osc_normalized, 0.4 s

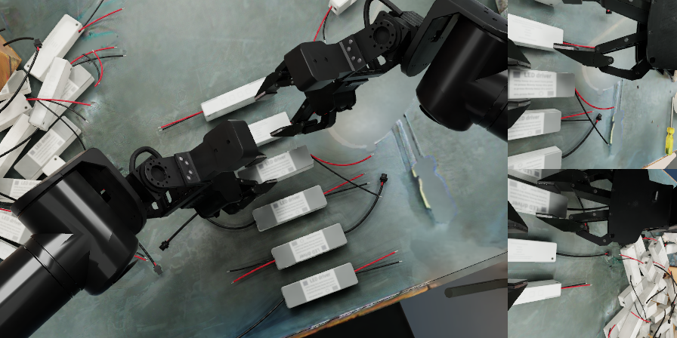R 455 -81 78, 1 72 -70, 100 5 6, 47. L 387 -36 58, -1 -71 -70, -100 -4 6, 30. Camera 221 35 975, 19 -7 -98, -35 -94 0

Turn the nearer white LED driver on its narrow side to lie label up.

[-0.004, 0.018, -0.043, -0.017, 0.078, -0.055, 0.12, 0.002, -0.006, -0.029, 0.020, -0.077, -0.052, 1.00]
